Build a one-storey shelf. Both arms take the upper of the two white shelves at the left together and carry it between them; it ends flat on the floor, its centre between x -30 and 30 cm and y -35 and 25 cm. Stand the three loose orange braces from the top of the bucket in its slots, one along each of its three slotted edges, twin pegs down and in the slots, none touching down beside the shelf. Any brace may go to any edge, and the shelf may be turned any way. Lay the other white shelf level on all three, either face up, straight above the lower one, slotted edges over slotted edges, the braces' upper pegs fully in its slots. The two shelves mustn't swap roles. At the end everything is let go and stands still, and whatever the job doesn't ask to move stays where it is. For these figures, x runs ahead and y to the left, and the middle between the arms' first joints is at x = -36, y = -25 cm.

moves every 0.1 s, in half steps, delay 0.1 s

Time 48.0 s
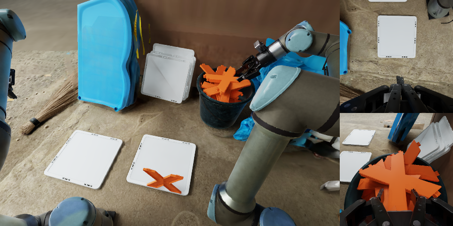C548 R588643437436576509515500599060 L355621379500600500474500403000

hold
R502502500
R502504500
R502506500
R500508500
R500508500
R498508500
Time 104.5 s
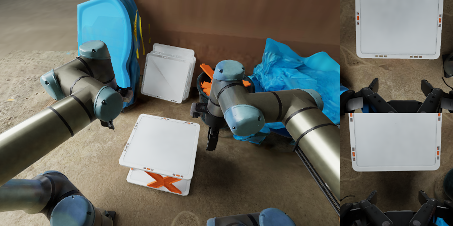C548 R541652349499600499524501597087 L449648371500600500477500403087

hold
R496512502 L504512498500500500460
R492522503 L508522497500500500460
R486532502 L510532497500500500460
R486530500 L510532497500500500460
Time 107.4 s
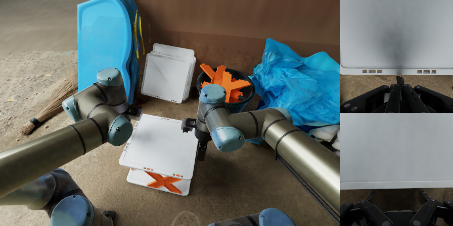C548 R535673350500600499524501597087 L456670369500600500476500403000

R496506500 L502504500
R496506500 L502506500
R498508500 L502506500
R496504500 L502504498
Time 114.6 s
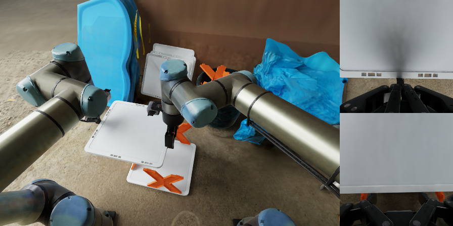C548 R505653353500600499524501597087 L428650371499600500477500403000

R463498504 L475500503
R459498505 L472498503
R459498503 L472498503
R459500505 L472498503
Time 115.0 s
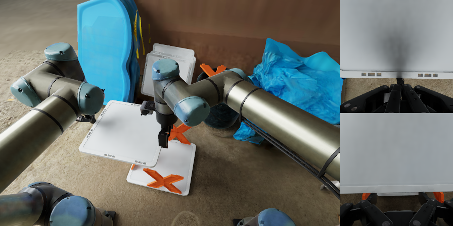C548 R499654353500600499524501597087 L423650371499600500477500403000

R459498505 L472500503
R459498505 L472500503
R461498504 L473500503
R461498504 L473500503
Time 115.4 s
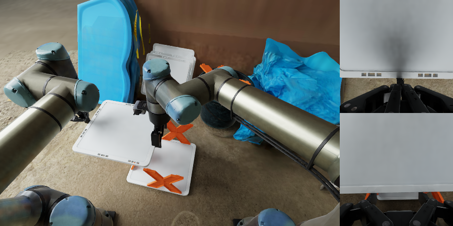C548 R493654354500600499524501597087 L417650372499600500477500403000

R461498504 L473500503
R459500505 L472500503
R459500505 L472500503
R459500505 L471502505
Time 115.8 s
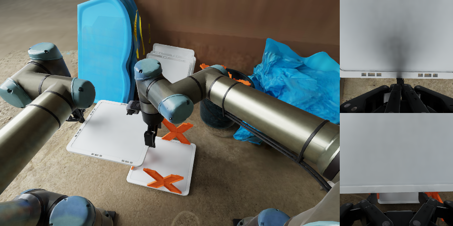C548 R488654354500600499524501597087 L411651372499600500477500403000

R459498503 L471502505
R459500503 L472502503
R461500504 L473500503
R461500504 L473500503
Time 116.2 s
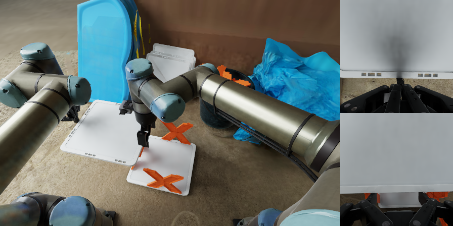C548 R482654355500600499524501597087 L405651373499600500477500403000

R461500504 L473502503
R459502503 L472504503
R459502503 L472504503
R459502505 L471502505
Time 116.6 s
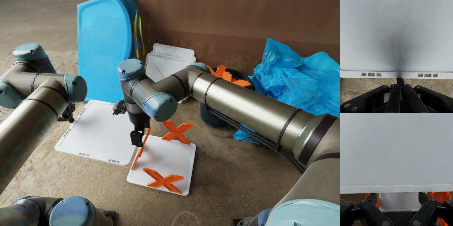C548 R476655355500600499524501597087 L399652373499600500477500403000

R459502503 L472502503
R459502503502500502500 L472504503
R461500504 L473504503
R461502504 L473504503
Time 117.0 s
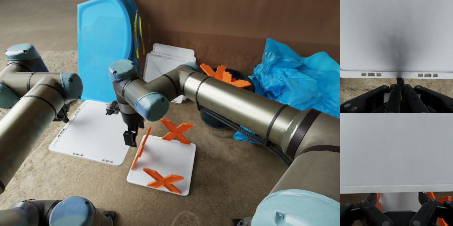C548 R470656356500600499524501597087 L393652374499600500477500403000

R461504506 L473506503
R461506504 L472508503
R461506506 L473508505
R461506504 L473506503
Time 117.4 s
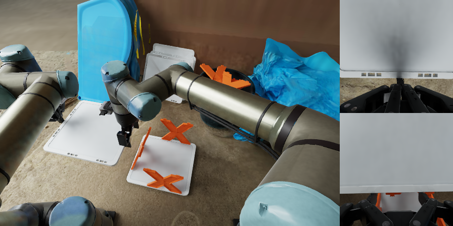C548 R465657356500600499524501597087 L388653375499600500477500403000

R459506503 L472506503
R459504503 L472506503
R461504504 L473508503
R463506504 L475510503
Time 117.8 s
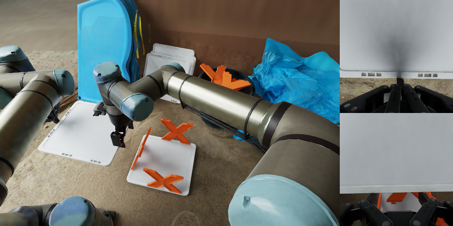C548 R459658357500600499524501597087 L382654375499600500477500403000

R463510504 L475512503
R461512504 L473514503
R461512504 L473514503
R461512504 L473516503
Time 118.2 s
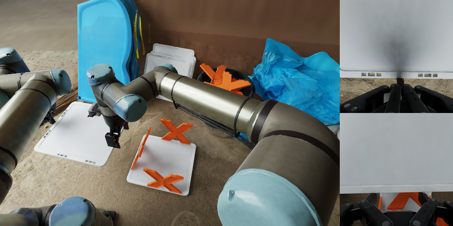C548 R454660357500600499524501597087 L377657376499600500477500403000

R463512504 L475516503
R461514504 L473516503
R464512502 L478514502
R466516502 L480518502
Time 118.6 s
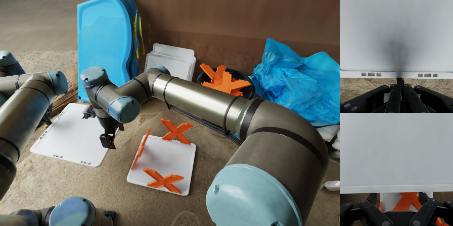C548 R448663358500600499524501597087 L371659376499600500477500403000

R470518503 L482520502
R470522503 L482526502
R470522503 L482526502
R470522501 L482528500
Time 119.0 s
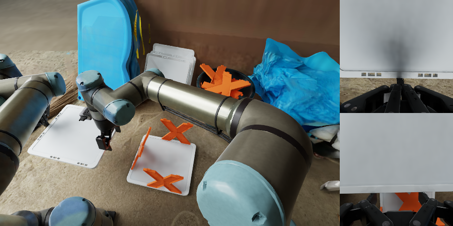C548 R444667358500600499524501597087 L368663377499600501477500403000

R470522501 L482528500
R470522501 L482528500
R472522503 L484526502
R476524501 L488528501
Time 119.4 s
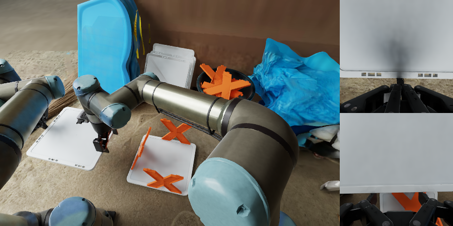C548 R440671359500600499524501597087 L363667377499600501477500403000

R480526500 L492530501
R480530500 L492534499
R480532500 L492534499
R480532500 L492534499498502498500
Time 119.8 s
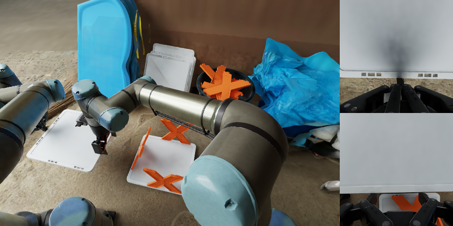C548 R438676359500600499524501597087 L361673377499600501477500403000

R482530500 L494534499
R482532500 L494534499
R482530498 L494532499
R484530498 L496532500
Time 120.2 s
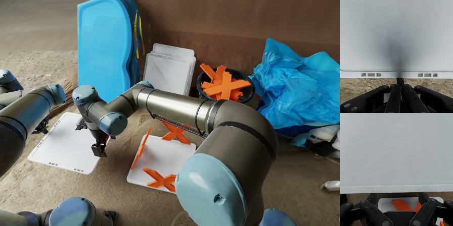C548 R436682359500600499524501597087 L359678377499600500476500403000

R486530498 L498534498
R488532499 L500536498
R488534499 L500538498
R488534499 L500536500
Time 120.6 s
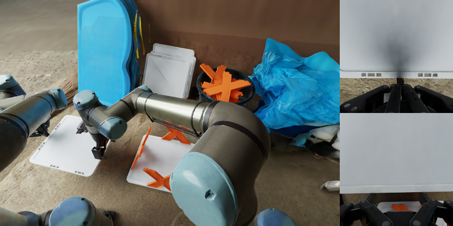C548 R435687359500600499524500597087 L358684378499600500476500403000

R488534499 L500536498
R488532499 L500536498
R488530499 L502534498
R490530499 L502534498
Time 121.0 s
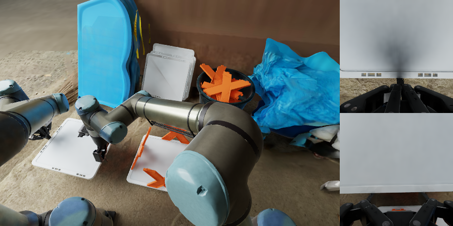C548 R434693359500600499524501597087 L357689378499600500476500403000

R490532499 L502534498
R490534497 L504538498
R490534497502502502500 L504538498
R492532497 L504538498
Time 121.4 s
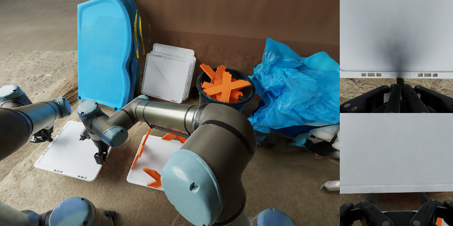C548 R433699359500600499524500597087 L357695378499600500476500403000

R492532499 L504538498
R492532501 L504536496
R492532501 L504534496
R492528501 L504532496
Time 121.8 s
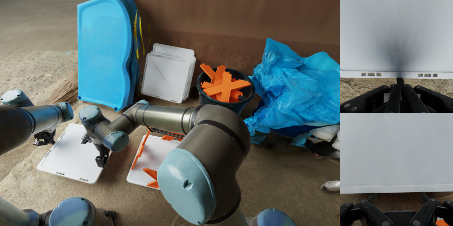C548 R433705359500600500525500597087 L357701378499600501476500403000

R492524501 L504530496
R494522499 L504528496
R494520499 L504526496
R494518499 L504524496
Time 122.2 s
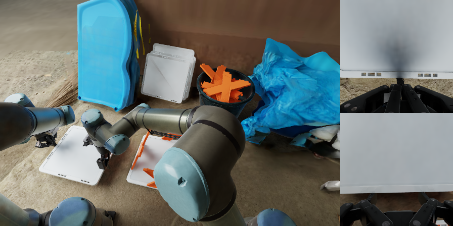C548 R433709359500600500525500597087 L357705378499600500476500403000

R492516501 L504520496
R494516499 L504518496
R494514499 L504518496
R494512499 L504518496
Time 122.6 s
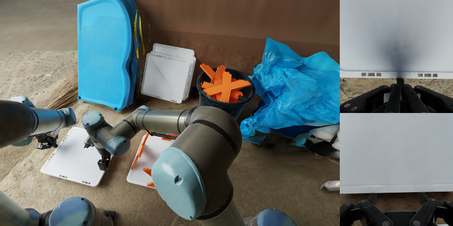C548 R433712359500600500525500597087 L357708378499600500476500403000

R494510499 L504516496
R494510499 L504514496
R494508499 L504512496
R494508501 L504512496
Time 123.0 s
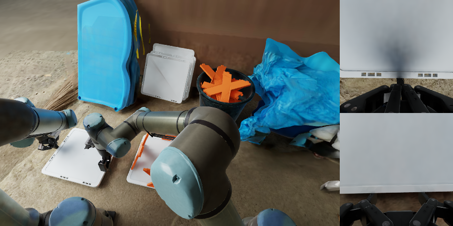C548 R433714359500600500525500597087 L357710378499600500476500403000

R494506499 L504510496
R494506499 L504510496
R494506499 L504510496
R494506501 L504510496
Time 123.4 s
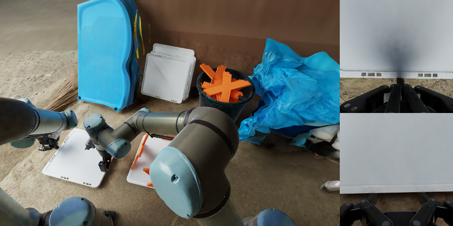C548 R433715359500600500525500597087 L357711378499600500476500403000

R494506501 L504510496
R494504501 L504510496
R494504501 L504510498
R494504499 L504510496
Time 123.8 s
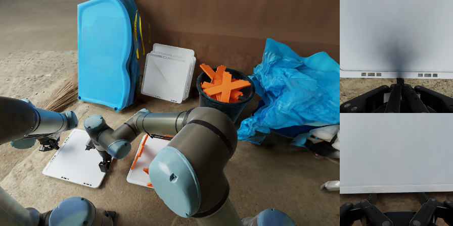C548 R433716359500600500525500597087 L357712378499600500476500403000

R494506499 L504508496
R494506499 L504508496
R494506501 L504508496
R494504499 L504510496
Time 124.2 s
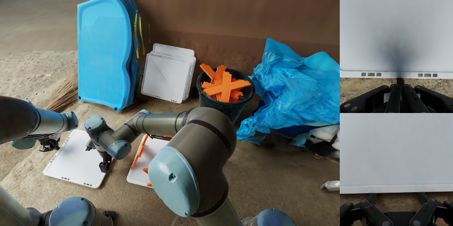C548 R433717359500600500525500597087 L357713378499600500476500403000

R494502499 L504508496
R494500499 L504506496
R494500501 L504504496
R494500501 L504502496
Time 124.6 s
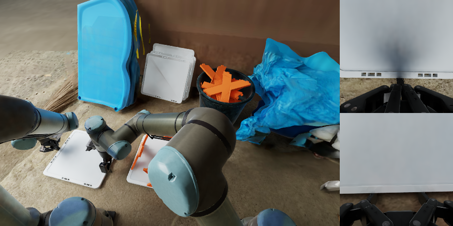C548 R433718359500600500525500597087 L357714378499600500476500403000

R494500501 L504502496
R494498501 L504502498
R494498501 L504502498
R494498501 L504502498
R498498500 L500502498
R502498498 L496502500
R506492497 L492498501
R510488497 L485492504
R512478497 L490484503
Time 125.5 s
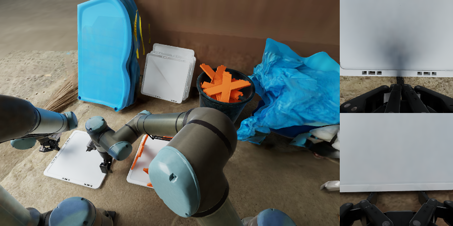C548 R434717359499600500525500597087 L356714378500600500476500403000

R512472497 L494478501
R510466497500506500500 L498478502
R508468499500514500500 L498482502
R508468499500520500500 L498486502
